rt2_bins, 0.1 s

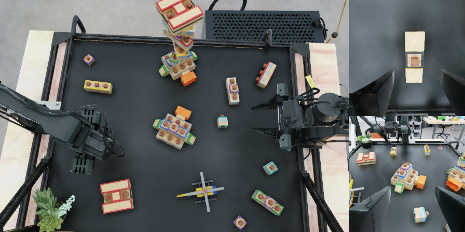R 2 -236 201, 1 94 -33, 100 -1 0, 56. L -82 264 86, 0 3 -100, -100 1 0, 57. Camera -223 -13 959, 28 2 -96, 5 -100 0

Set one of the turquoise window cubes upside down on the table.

0 128 128 128 128 128 128 72 128 128 128 128 128 128 70
